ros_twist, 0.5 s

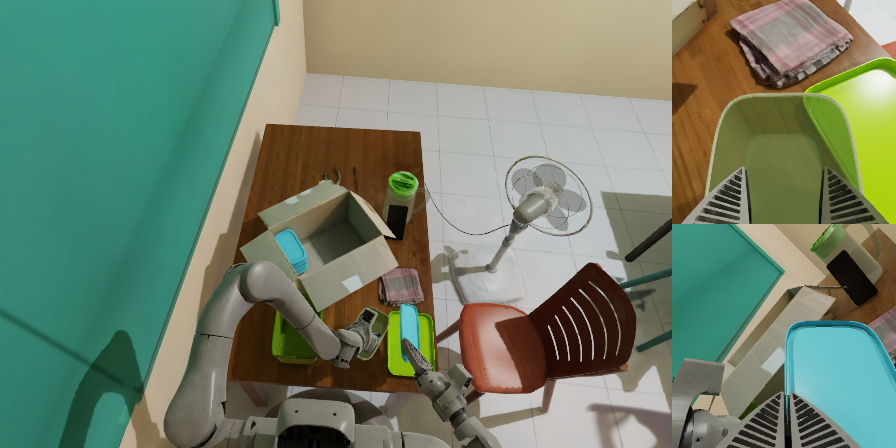R 339 -230 193, 83 52 -19, 22 -63 -75, 1. L 417 -128 69, 46 -26 -85, -46 -89 2, 61. Camera -80 -32 1420, 57 3 -82, 7 -100 1

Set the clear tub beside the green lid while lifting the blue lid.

right_twist: {linear: {x: -0.009, y: 0.000, z: 0.024}, angular: {x: 0.29, y: -0.03, z: -0.01}}
right_gripper: {position: 0.000}
left_twist: {linear: {x: -0.001, y: -0.006, z: -0.046}, angular: {x: 0.04, y: 0.00, z: 0.02}}
left_gripper: {position: 0.072}
